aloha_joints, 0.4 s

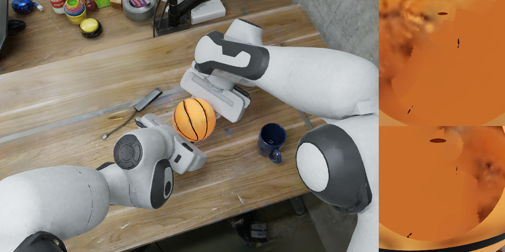R joints -16 33 17 -103 24 111 -92, 573 -174 161, -33 52 -79, 84 54 0, 53. L joints 10 31 -42 -133 2 188 80, 516 -92 163, 33 -50 -80, -85 -53 -2, 54. Camera 148 8 1014, 42 -14 -90, -31 -95 0
[0.183, 0.545, -0.725, -2.318, 0.036, 3.290, 1.404, 0.69, -0.286, 0.571, 0.296, -1.806, 0.416, 1.932, -1.597, 0.68]

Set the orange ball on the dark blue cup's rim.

[-0.232, 0.491, -0.505, -2.233, -0.090, 3.265, 1.257, 0.72, -0.419, 0.478, 0.251, -1.896, 0.393, 1.838, -1.734, 0.70]
